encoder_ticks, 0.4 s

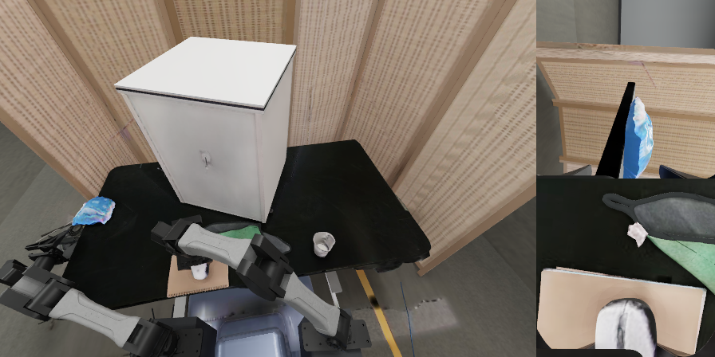R joints 64 137 122 -64 12 50, 216 184 47, 27 7 -96, 23 -97 -1, 59. L joints 69 162 111 36 63 -78, 365 728 9, 99 9 -12, 12 5 99, 74. Camera -66 -52 817, 66 -2 -75, -5 -100 -1
2775,3612,3440,1318,2188,2612,59,2834,3891,3307,2454,2768,1159,74

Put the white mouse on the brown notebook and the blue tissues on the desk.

2775,3639,3451,1310,2178,2606,54,2834,3873,3310,2455,2770,1149,74
